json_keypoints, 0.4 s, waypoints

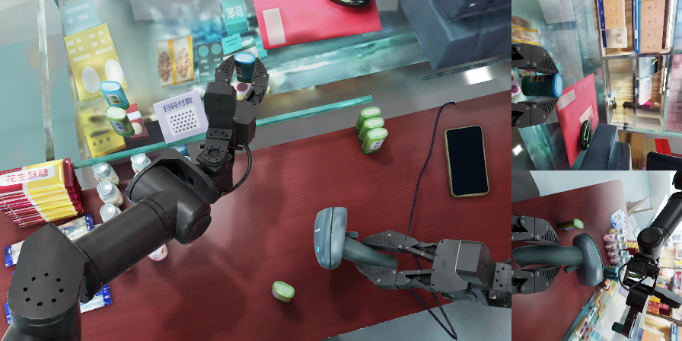R 297 -154 127, 45 72 -53, 85 -52 2, 34. L 695 -37 152, 89 -35 -29, -37 -93 0, 40. Camera 161 73 1014, 35 -9 -93, -24 -97 0
{"right": {"points": [242.8, -239.7, 191.2, 273.8, -139.5, 126.9, 319.8, -167.6, 127.8]}, "left": {"points": [588.0, 5.2, 186.0, 683.8, -65.0, 151.5, 705.8, -9.5, 151.6]}}

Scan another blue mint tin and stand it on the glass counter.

{"right": {"points": [243.4, -241.2, 190.6, 289.0, -150.3, 126.2, 306.1, -160.8, 126.6]}, "left": {"points": [589.1, 5.5, 179.7, 692.3, -46.0, 145.1, 699.7, -27.4, 145.2]}}
